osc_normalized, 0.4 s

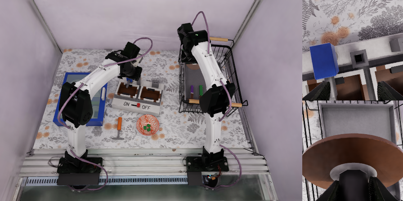R 467 -249 246, 38 -37 -85, -19 -93 32, 26. L 433 57 172, 44 -21 -88, -39 -92 2, 47. Camera -165 8 937, 50 -4 -87, -2 -100 4

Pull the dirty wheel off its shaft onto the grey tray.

[-0.019, -0.277, -0.094, 0.096, 0.144, 0.000, 0.67, -0.046, -0.090, -0.141, 0.038, 0.051, -0.010, 0.02]
